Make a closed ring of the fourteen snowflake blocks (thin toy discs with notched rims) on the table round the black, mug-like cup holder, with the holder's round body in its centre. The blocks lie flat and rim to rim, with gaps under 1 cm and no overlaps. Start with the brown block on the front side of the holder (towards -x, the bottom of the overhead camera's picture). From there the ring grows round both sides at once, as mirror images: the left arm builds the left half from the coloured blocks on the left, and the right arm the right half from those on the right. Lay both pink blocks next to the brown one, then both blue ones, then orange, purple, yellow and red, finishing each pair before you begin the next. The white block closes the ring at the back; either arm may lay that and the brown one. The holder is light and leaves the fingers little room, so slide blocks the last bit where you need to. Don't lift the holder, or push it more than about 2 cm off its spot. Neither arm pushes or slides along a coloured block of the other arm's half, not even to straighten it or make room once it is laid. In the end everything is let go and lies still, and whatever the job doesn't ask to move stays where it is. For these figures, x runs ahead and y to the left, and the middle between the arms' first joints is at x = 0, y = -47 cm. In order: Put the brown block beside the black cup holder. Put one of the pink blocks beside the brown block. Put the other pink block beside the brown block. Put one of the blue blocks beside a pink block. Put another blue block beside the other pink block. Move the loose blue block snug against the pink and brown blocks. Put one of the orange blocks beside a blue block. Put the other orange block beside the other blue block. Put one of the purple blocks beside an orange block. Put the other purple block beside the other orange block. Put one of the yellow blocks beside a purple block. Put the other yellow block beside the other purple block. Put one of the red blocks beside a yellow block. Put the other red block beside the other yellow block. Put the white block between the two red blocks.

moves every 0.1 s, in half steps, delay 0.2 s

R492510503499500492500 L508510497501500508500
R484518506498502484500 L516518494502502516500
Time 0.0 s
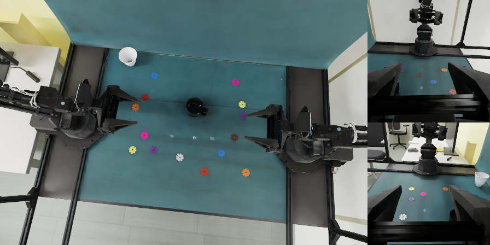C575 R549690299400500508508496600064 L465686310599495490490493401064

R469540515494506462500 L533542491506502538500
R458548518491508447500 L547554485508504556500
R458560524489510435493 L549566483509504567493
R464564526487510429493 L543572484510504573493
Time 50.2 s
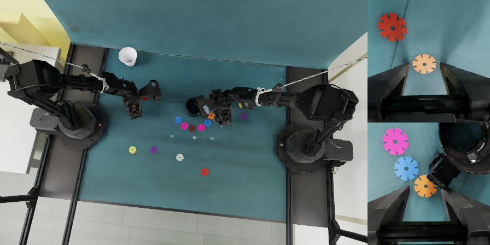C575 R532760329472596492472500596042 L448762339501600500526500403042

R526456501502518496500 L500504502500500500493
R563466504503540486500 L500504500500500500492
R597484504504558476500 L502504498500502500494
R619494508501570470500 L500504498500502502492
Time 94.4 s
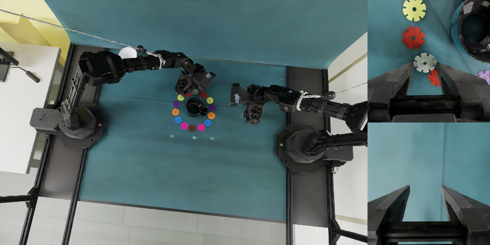C575 R564747330479598502511500599042 L515758356529593477438500421031

hold
hold
hold
L498498504
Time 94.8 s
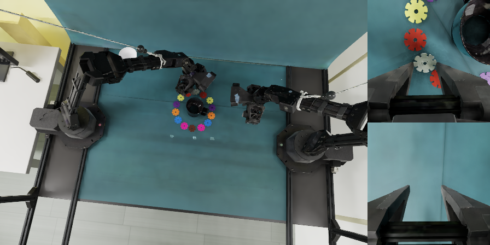C575 R564747330479598502511500599042 L515758356530592476438500421031

hold
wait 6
L498510500
L496518502500500504500
L494520501
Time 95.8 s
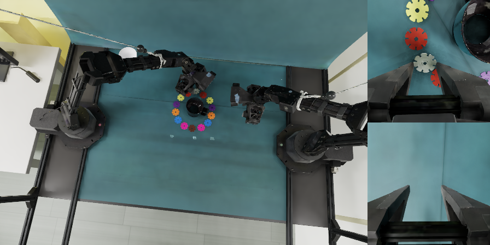C575 R564747330479598502511500599042 L515758356530592476438500421031

L496516500
L498510500500500502514
L500506498500498500512
L498506498500500502507
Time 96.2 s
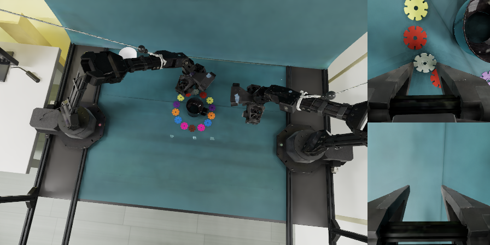C575 R564747330479598502511500599042 L515760356529593476438499422033

L496506500
L496506500
L498506498
L500504500
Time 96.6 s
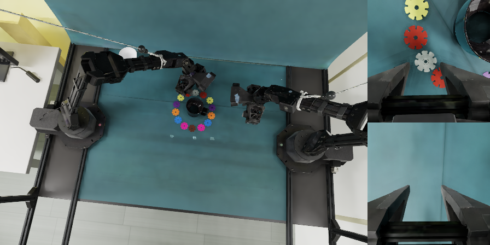C575 R564747330479598502511500599042 L515760356529593477438500422042

hold
L500488500500500498500
L502472502499500494500
L486462497500496496500
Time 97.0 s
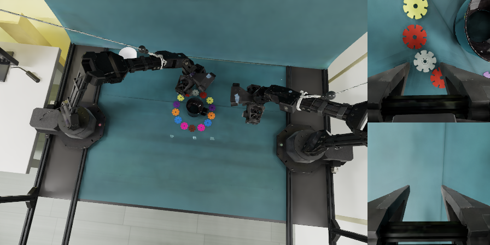C575 R564747330479598502511500599042 L515761356528593477438499422042

L473448493502490498500
L436454482504480500500
L407468471508470503500
L384478464509464505500
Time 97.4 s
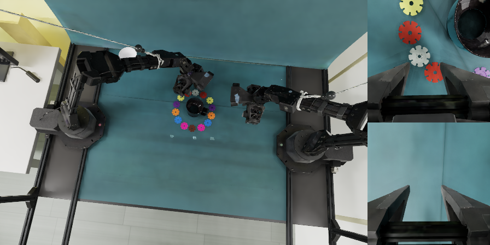C575 R564747330479598502511500599042 L509757355529593478443498418042

L373482459509464507500
L371474453507464509500
L366468451507464509500
L371466455505466510500
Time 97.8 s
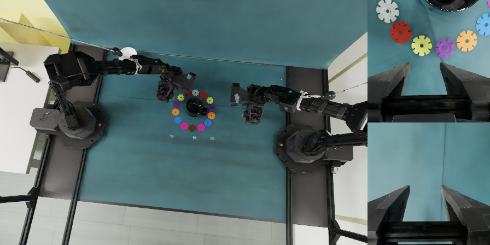C575 R564747330479598502511500599042 L487754349527596489466499406042

L375468457505468510500
L406478467503478508500
L435488474503488508500
L464498486501496506500
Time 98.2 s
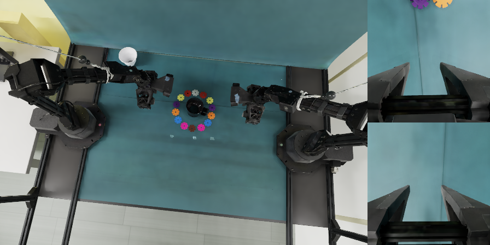C575 R564747330479598502511500599042 L467747343524597497488500401042

L485502489
L493508493
L495506494
L495506494
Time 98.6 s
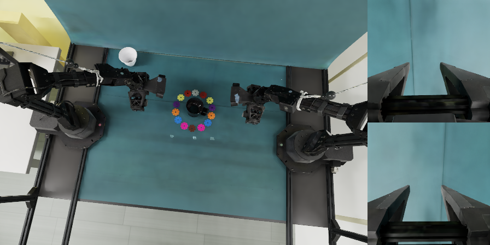C575 R564747330479598502511500599042 L463746342523597498491500400042

L495504494
L498504496
L496504496
hold
hold
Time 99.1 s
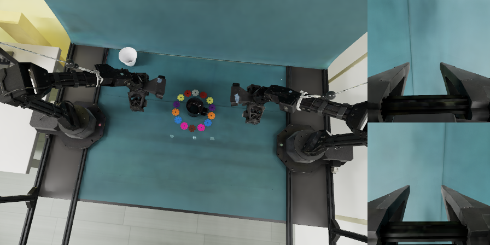C575 R564747330479598502511500599042 L463747341522597497490500401042

hold
hold
hold
hold
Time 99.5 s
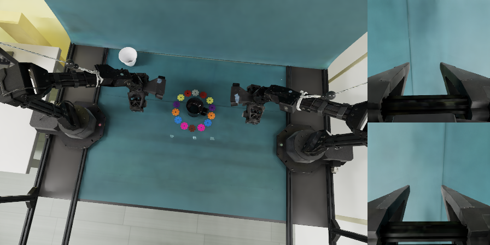C575 R564747330479598502511500599042 L462747341522598497490500401042

hold
hold
hold
hold
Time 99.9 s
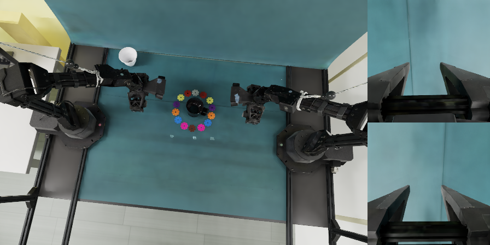C575 R564747330479598502511500599042 L462747341522598497490500401042

hold
hold
hold
hold
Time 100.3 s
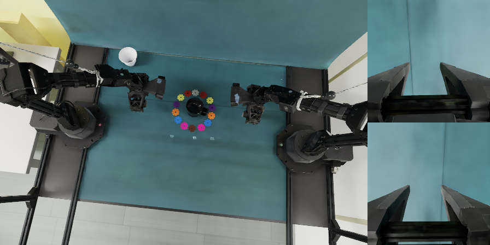C575 R564747330479598502511500599042 L462747341522598497490500401042

done
